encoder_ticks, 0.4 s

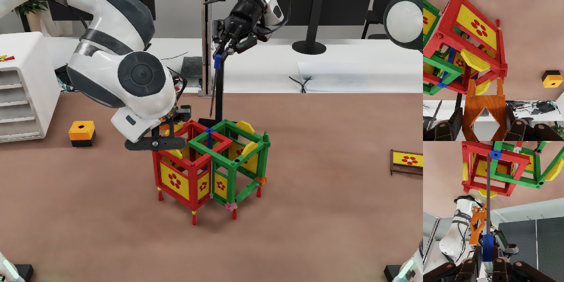R joints 39 22 -11 -81 56 78 55, 380 -30 444, -67 50 -55, -51 -85 -14, 14. L joints 57 21 -141 -140 65 107 63, 254 112 331, 70 3 -71, -5 100 -1, 56. Camera -502 0 817, 81 -1 -59, 0 -100 1
2497,2294,1924,1132,2689,2930,2675,14,2697,2290,449,453,2785,3271,2762,56

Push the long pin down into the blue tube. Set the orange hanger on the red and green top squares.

2503,2284,1926,1080,2735,2982,2760,0,2696,2290,449,450,2786,3268,2762,16
